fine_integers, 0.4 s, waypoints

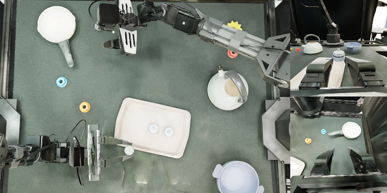R 265 119 99, -6 78 -62, 100 9 2, 43. L -55 40 96, 1 -100 8, -100 -1 0, 24. Camera 7 17 856, 11 -3 -99, 0 -100 3
26486,11888,9941,-15880,-17651,-7926,4269,-5501,4024,9571,11516,-11434,12515,2394

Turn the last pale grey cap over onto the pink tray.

32706,13374,6014,-17682,-14185,-10508,4622,-5483,4019,9572,11505,-11438,12528,1526
